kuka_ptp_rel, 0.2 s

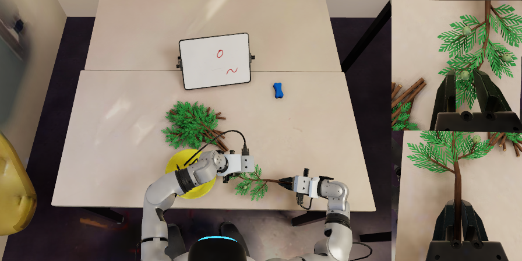R joints -32 -66 31 42 40 -34 80, 283 -228 71, 26 79 -56, 96 -13 25, 9. L joints -86 21 -59 16 -36 57 -44, 316 -78 101, 15 -51 -85, -99 -4 -15, 22. Camera 59 41 1008, 40 3 -92, 3 -100 -1

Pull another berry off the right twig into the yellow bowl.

R: GRIP(0.0)
L: PTP_REL {A1 0.27, A2 -0.07, A3 -0.13, A4 0.27, A5 0.19, A6 -0.41, A7 0.05}
L: GRIP(8.3)
